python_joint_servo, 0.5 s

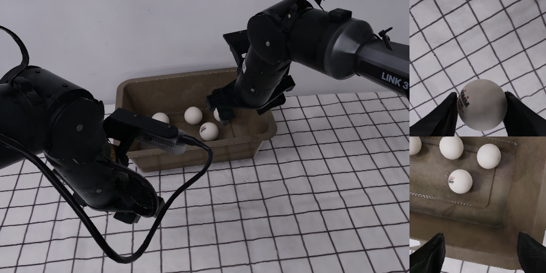R joints 31 121 -107 -6 56 15, 457 -43 141, 37 13 -92, 32 -95 -1, 61. L joints -33 86 -62 3 57 -11, 271 138 142, 19 -3 -98, -41 -91 -5, 39. Camera 19 16 544, 69 1 -73, -2 -100 -4
right.servo_j([0.541, 2.113, -1.861, -0.110, 0.974, 0.261])
right.gripper.move(0.061)
left.servo_j([-0.580, 1.505, -1.079, 0.060, 1.002, -0.186])
left.gripper.move(0.039)

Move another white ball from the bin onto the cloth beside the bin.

right.servo_j([0.609, 2.434, -2.225, -0.207, 1.029, 0.474])
right.gripper.move(0.063)
left.servo_j([-0.625, 1.432, -0.894, 0.013, 0.928, -0.080])
left.gripper.move(0.034)
